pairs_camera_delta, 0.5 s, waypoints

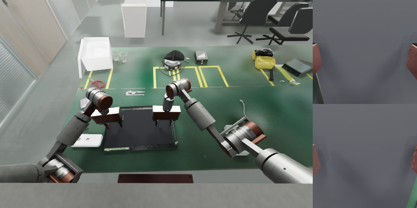R 42 124 856, -9 62 78, 99 1 11, 78. L -262 136 846, 8 61 79, 99 -11 -1, 77. Base. Camera 778, 1 -62 -79

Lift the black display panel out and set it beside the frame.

R: position x=+1 y=+2 z=+5 rotation rx=+0.1 ry=+0.1 rz=+0.2 grip=-1 | L: position x=+1 y=+2 z=+4 rotation rx=+0.1 ry=+0.0 rz=-0.2 grip=-1 | base forward=+0 left=+0 turn_left=+0.0
